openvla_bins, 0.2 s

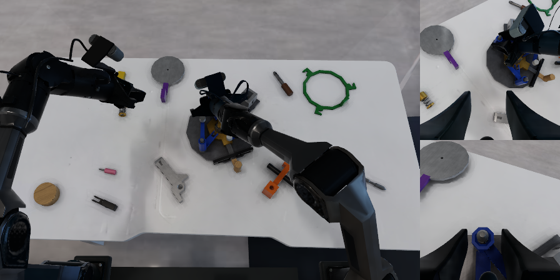R 7 -119 912, -22 -35 91, 94 -32 11, 34. L -168 -106 708, 52 0 86, 75 49 -45, 37. Camera 852, -1 -40 -92

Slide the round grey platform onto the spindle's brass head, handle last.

135 134 108 129 127 127 88 132 119 172 101 96 106 96
